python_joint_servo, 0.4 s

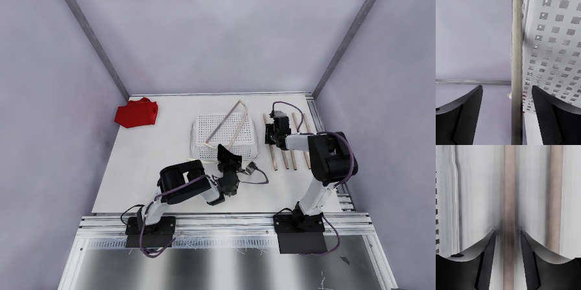R joints 8 106 50 9 5 5, 421 -252 18, 70 2 -72, 3 -100 0, 29. L joints -69 125 46 79 -67 88, 295 5 121, 100 -5 -1, -1 -5 -100, 62. Camera -114 14 860, 51 1 -86, -1 -100 -2
right.servo_j([0.147, 1.843, 0.876, 0.152, 0.092, 0.080])
right.gripper.move(0.029)
left.servo_j([-1.205, 2.188, 0.811, 1.372, -1.162, 1.531])
left.gripper.move(0.062)

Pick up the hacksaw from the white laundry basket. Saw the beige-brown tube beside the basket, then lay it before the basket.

right.gripper.move(0.030)
left.servo_j([-1.198, 2.201, 0.793, 1.374, -1.155, 1.543])
left.gripper.move(0.063)
